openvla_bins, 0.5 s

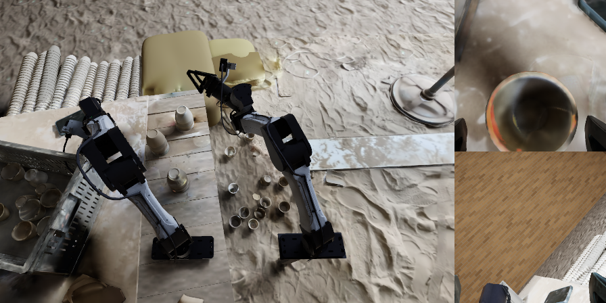R -110 -262 864, -83 -55 -8, 9 -29 95, 93. L -518 -23 960, -66 33 67, 4 -88 47, 87. Camera 892, -2 -47 -88

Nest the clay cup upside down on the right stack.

128 128 128 128 128 128 244 121 131 136 128 128 128 219
